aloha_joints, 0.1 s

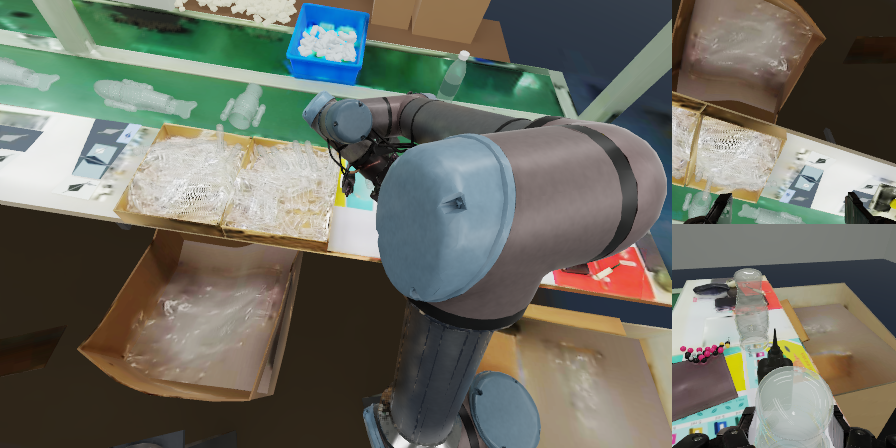R joints 92 -64 97 -81 -131 -37, 461 -328 133, -46 -68 -57, -83 56 0, 60. L joints 72 -127 112 -103 -82 -15, 373 365 430, 49 -1 -87, 0 100 -1, 88. Camera 73 -3 757, 47 -18 -86, -21 -97 9
[1.265, -2.211, 1.950, -1.793, -1.433, -0.264, 1.00, 1.614, -1.124, 1.688, -1.414, -2.293, -0.638, 0.69]

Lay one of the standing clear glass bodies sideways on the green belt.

[1.265, -2.211, 1.950, -1.793, -1.433, -0.264, 1.00, 1.595, -1.199, 1.623, -1.408, -2.227, -0.735, 0.24]
